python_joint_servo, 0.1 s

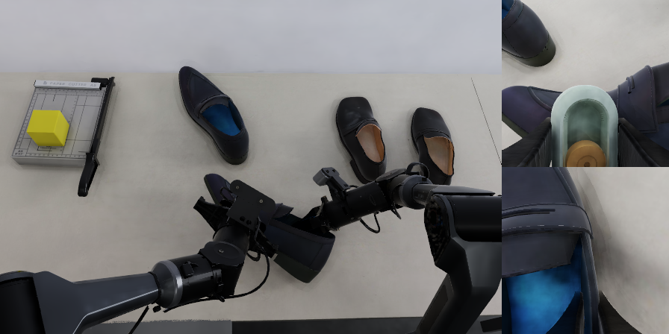R joints 0 115 -49 63 62 -79, 271 -142 44, -11 79 -61, 41 -52 -75, 7. L joints -64 100 -58 62 38 -75, 273 -19 135, 66 -19 -72, -50 -83 -24, 42. Camera -11 3 859, 47 -5 -88, -4 -100 4
right.servo_j([0.000, 2.015, -0.848, 1.108, 1.083, -1.374])
right.gripper.move(0.007)
left.servo_j([-1.125, 1.744, -1.009, 1.077, 0.657, -1.307])
left.gripper.move(0.042)

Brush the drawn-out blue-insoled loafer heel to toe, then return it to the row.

right.gripper.move(0.000)
left.servo_j([-0.961, 1.716, -0.986, 0.945, 0.573, -1.156])
left.gripper.move(0.000)
